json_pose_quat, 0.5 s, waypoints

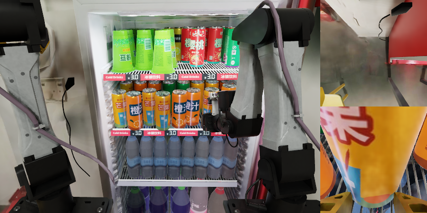R 392 -168 25, 92 9 -38, 10 -99 1, 36. L 270 402 308, 48 4 -87, 3 -100 -3, 94. Camera -310 2 371, 93 3 -38, 3 -100 -1
{"right": {"position": [0.392, -0.168, 0.025], "rotation": [0.024, -0.831, -0.046, -0.554], "gripper": 0.036}, "left": {"position": [0.270, 0.402, 0.308], "rotation": [0.016, -0.968, -0.013, -0.250], "gripper": 0.094}}

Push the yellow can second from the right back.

{"right": {"position": [0.443, -0.174, 0.028], "rotation": [0.032, -0.824, -0.063, -0.562], "gripper": 0.035}, "left": {"position": [0.270, 0.403, 0.309]}}
